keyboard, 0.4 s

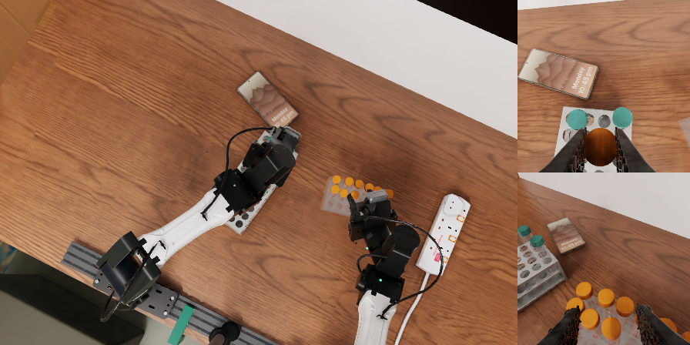R 227 1285 180, -24 42 88, 97 3 25, 37. L 46 1282 292, 33 72 61, 86 4 -51, 20. Camera 1470, 0 98 18, 100 0 0

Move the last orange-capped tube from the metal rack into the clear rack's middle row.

R> a24 r20 s23 q5 L> d1 r48 s11 e4 j1 x5
